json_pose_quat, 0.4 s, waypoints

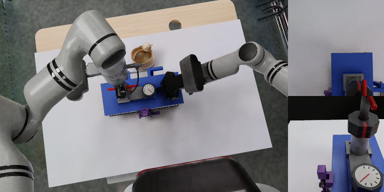R 324 -48 108, 0 71 -71, 100 0 1, 0. L 324 67 248, -1 -2 -100, 100 -3 0, 14. Camera 155 35 984, 18 -3 -98, -17 -98 0
{"right": {"position": [0.324, -0.048, 0.108], "rotation": [0.269, -0.652, -0.655, -0.272], "gripper": 0.000}, "left": {"position": [0.324, 0.067, 0.248], "rotation": [0.006, 0.718, 0.696, -0.009], "gripper": 0.014}}

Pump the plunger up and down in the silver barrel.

{"right": {"rotation": [0.272, -0.651, -0.654, -0.273]}, "left": {"position": [0.324, 0.067, 0.234], "rotation": [0.005, 0.718, 0.696, -0.008], "gripper": 0.000}}
